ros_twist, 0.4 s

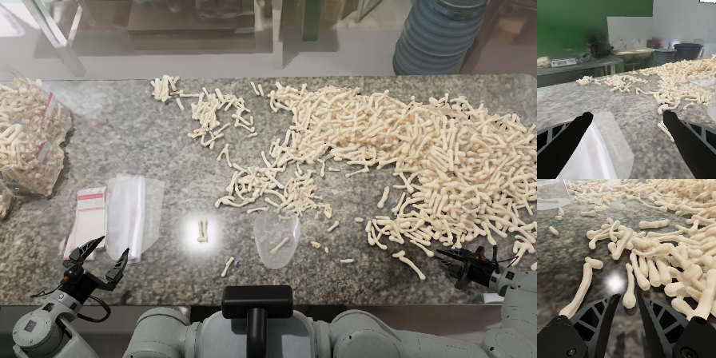R 268 -535 44, 54 62 -57, 76 -65 0, 25. L 257 399 226, 88 -39 -26, -41 -91 -3, 82. Camera -23 -37 1195, 44 2 -90, 0 -100 -2

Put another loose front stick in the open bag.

right_twist: {linear: {x: 0.012, y: 0.010, z: -0.022}, angular: {x: 0.00, y: 0.00, z: 0.00}}
right_gripper: {position: 0.024}
left_twist: {linear: {x: 0.000, y: 0.000, z: 0.000}, angular: {x: 0.00, y: 0.00, z: 0.00}}
left_gripper: {position: 0.082}
